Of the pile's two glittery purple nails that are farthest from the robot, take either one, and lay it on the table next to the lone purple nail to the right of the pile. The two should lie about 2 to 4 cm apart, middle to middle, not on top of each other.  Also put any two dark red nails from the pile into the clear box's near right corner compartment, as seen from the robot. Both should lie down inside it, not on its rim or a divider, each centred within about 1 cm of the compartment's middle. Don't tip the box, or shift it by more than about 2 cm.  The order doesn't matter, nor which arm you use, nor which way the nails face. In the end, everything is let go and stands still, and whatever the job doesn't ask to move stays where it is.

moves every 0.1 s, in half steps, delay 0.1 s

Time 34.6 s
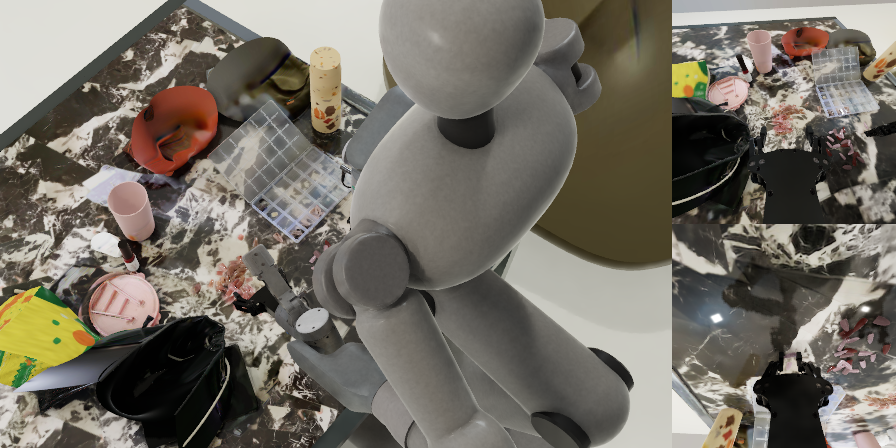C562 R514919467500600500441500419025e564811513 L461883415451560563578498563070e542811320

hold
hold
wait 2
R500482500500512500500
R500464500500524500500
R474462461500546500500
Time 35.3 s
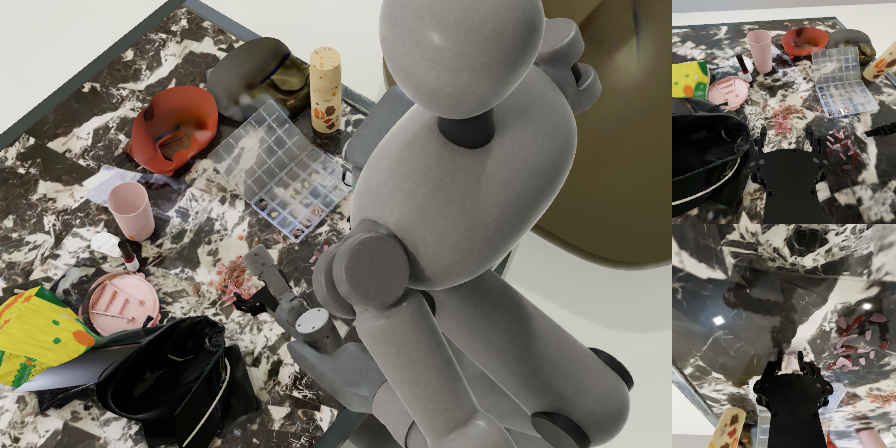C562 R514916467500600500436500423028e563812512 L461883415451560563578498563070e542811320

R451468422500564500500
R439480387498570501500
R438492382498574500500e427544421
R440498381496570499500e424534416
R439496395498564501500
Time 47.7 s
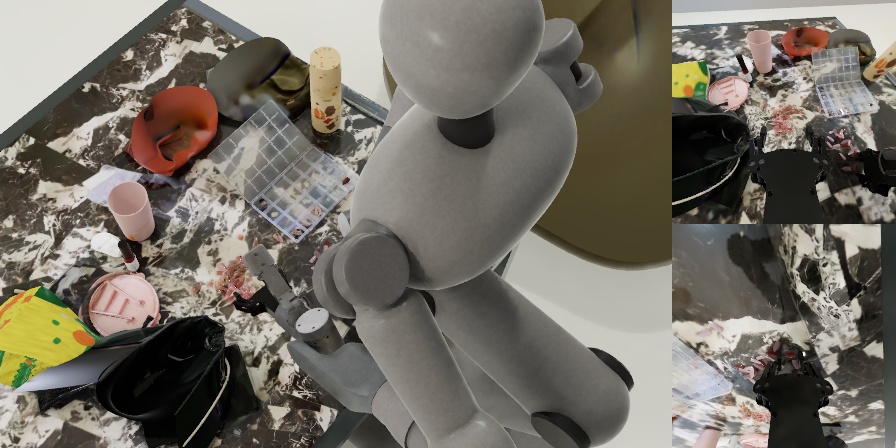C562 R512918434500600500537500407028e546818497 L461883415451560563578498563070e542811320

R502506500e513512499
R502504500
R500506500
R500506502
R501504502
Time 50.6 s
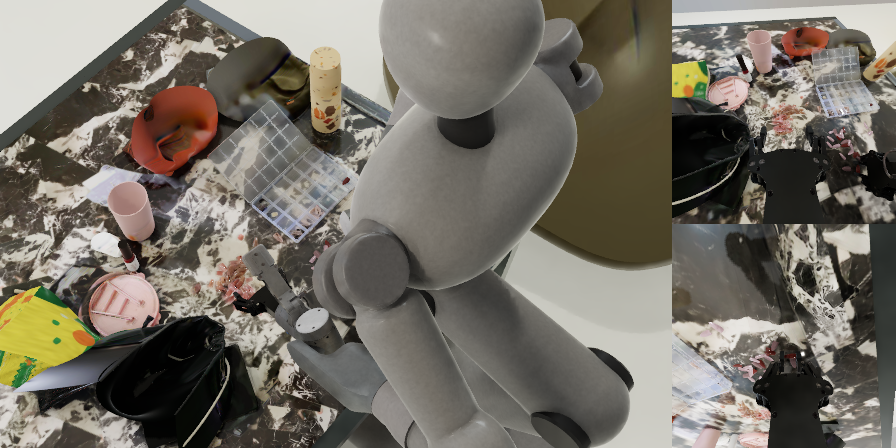C562 R513915433501600500537499407020e547819497 L461883415451560563578498563070e542811320

R493492504
R497498505
R497498503
R497498503
R497498503
R497498503
R497500503
R497500503
R497500503
R497500503
hold
R498498501
R495492521500510500500
R495488540500520500500
R492484583502542500500
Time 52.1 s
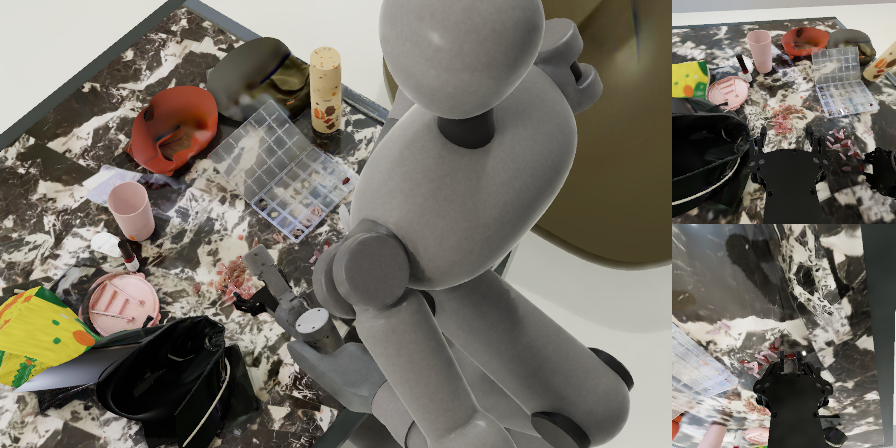C562 R512913436500600499532499405020e550817501 L461883415451560563578498563070e542811320

R491480613500560500500
R490486635502568500500
R489494639502568500500
R490498635502566500500e558466543
R489500633502566500500e549468534
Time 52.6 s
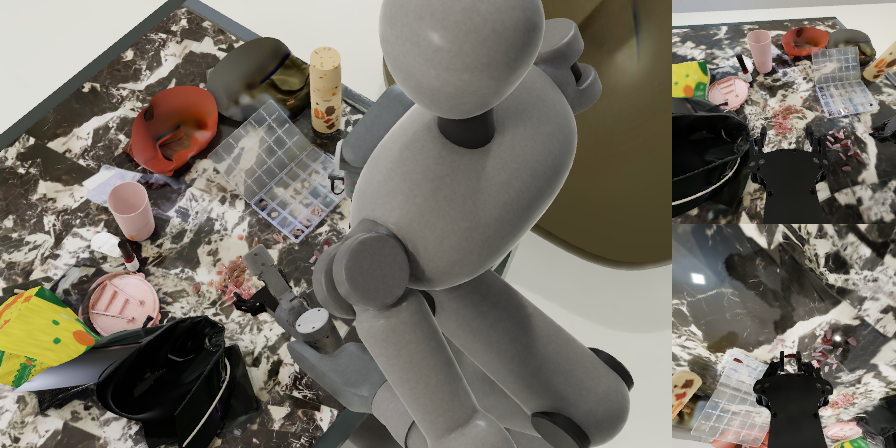C562 R510910465501600499478499402020e564812513 L461883415451560563578498563070e542811320

R484498618501558502500
R482498601501550502500
R485510570500538500500
R486520550500530500500
R492522523500520500500
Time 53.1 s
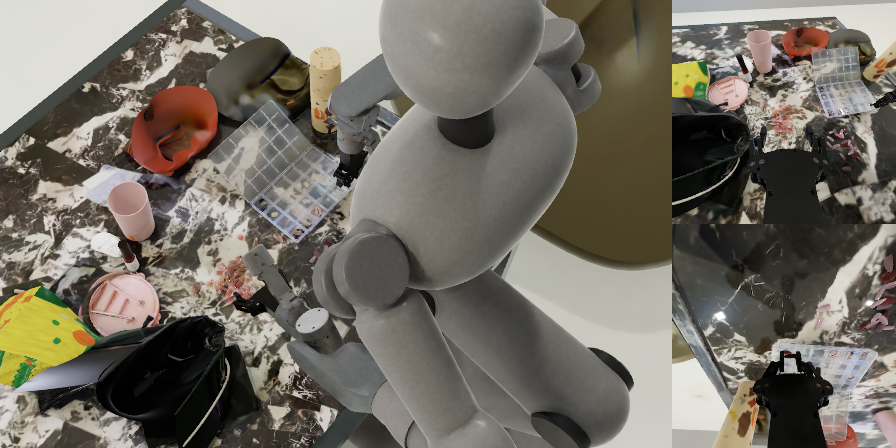C562 R507911491500600500437500422020e572807518 L461883415451560563578498563070e542811320

R497520503500512500500
R499512494
R499504494
hold
hold
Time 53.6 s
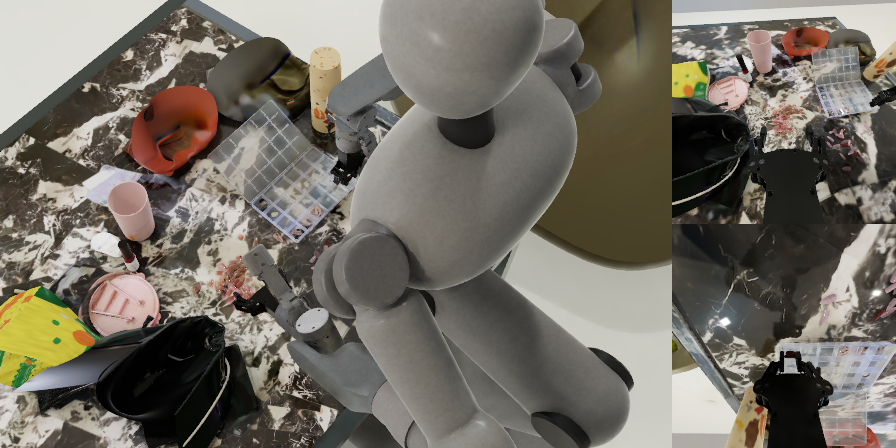C562 R506914493500600500431500427020e571809517 L461883415451560563578498563070e542811320

hold
R497500497
R493500496
R495500497
hold
R500500500500500500514
R500500500500500500506
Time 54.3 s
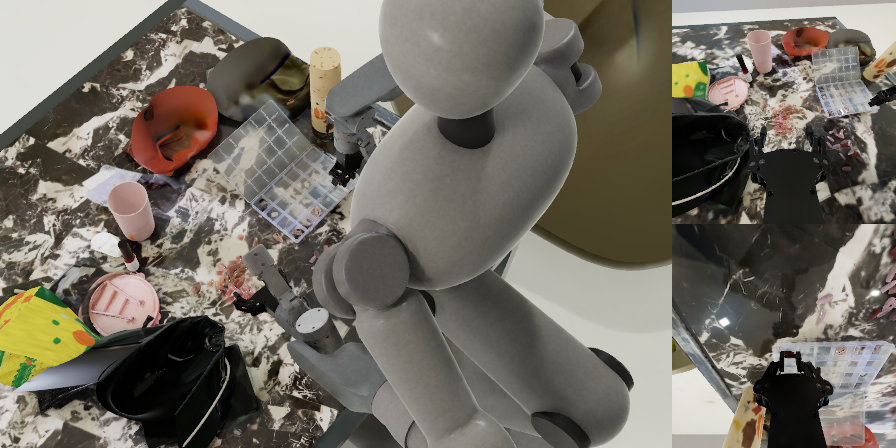C562 R505914492500600500431500427022e571809516 L461883415451560563578498563070e542811320

hold
hold
hold
hold
hold
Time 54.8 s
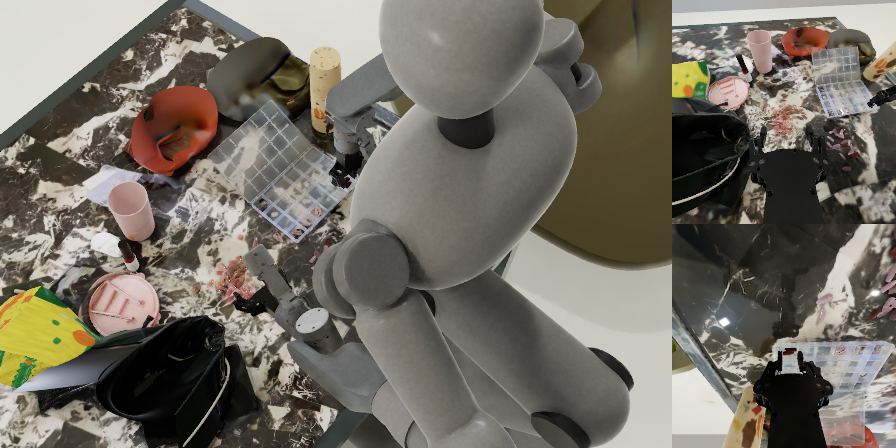C562 R505914492500600500431500427027e571809516 L461883415451560563578498563070e542811320

R500486500
R500472500
R489446512
R483428519
R475434525
R475448525e488460518
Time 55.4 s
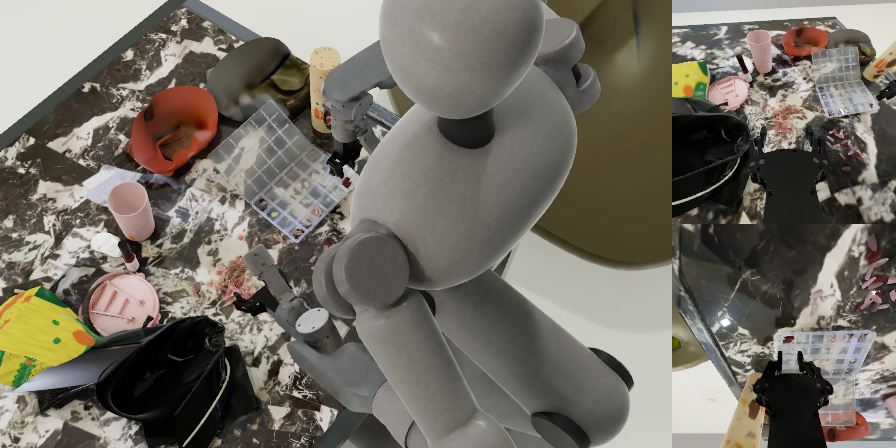C562 R504903493500600499431500428027e571805519 L461883415451560563578498563070e542811320

R483466519e484464515
R488478516
R494490507
R499496504
hold
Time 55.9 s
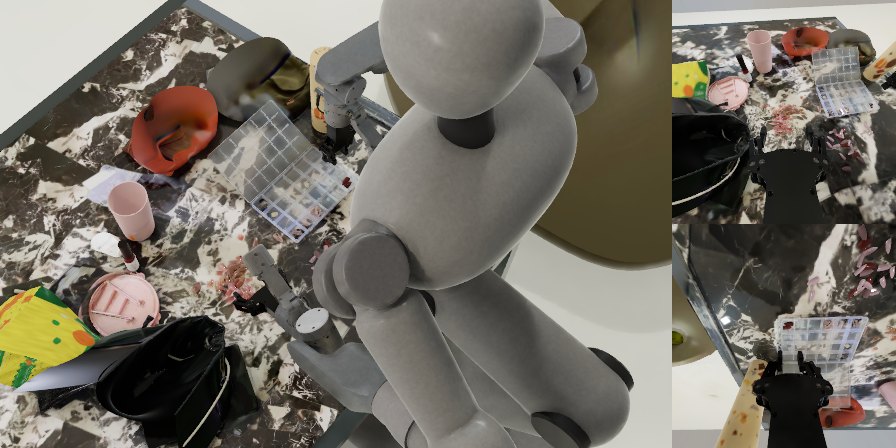C562 R501897496500600500431499428027e570800521 L461883415451560563578498563070e542811320

hold
hold
hold
hold
hold
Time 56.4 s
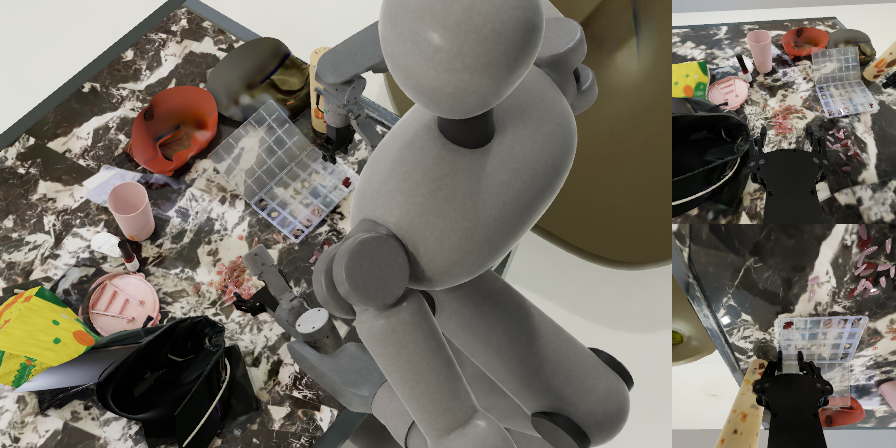C562 R501896496500600500431500428027e570799521 L461883415451560563578498563070e542811320

hold
hold
hold
hold
hold
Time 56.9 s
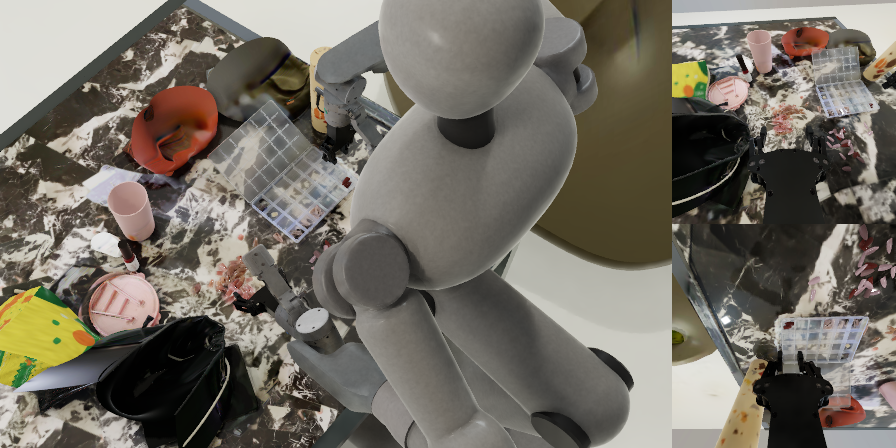C562 R501897496500600500431500427027e570799521 L461883415451560563578498563070e542811320

hold
hold
hold
hold
hold
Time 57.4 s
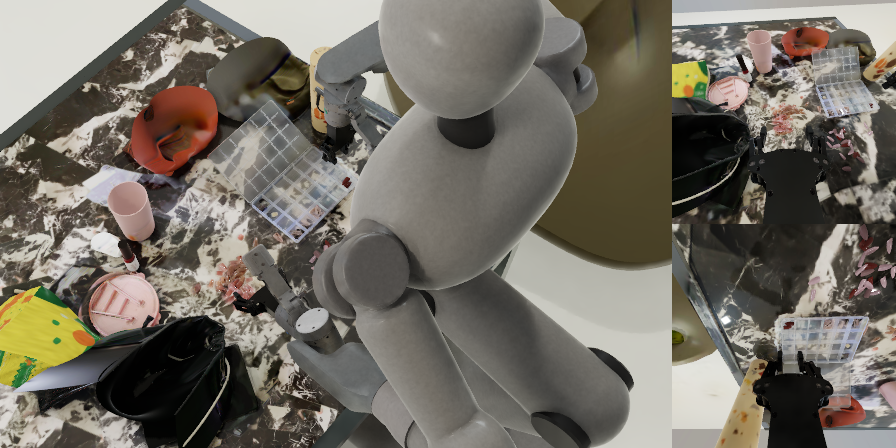C562 R501897496500600500431500427027e570799521 L461883415451560563578498563070e542811320

done
